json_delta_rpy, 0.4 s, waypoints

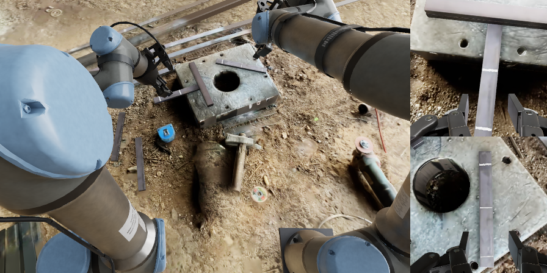R 695 -176 172, 7 32 -95, 98 -21 0, 46. L 549 160 129, 20 -34 -92, -87 -50 0, 46. Camera 56 11 831, 40 0 -92, 2 -100 1

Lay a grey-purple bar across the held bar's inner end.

{"right": {"position": {"x": 6.2, "y": 19.1, "z": -68.2}, "rotation": {"roll": 11.0, "pitch": -2.1, "yaw": -0.2}}, "left": {"position": {"x": 0.0, "y": -0.1, "z": -0.1}, "rotation": {"roll": 0.0, "pitch": 0.1, "yaw": 0.0}}}
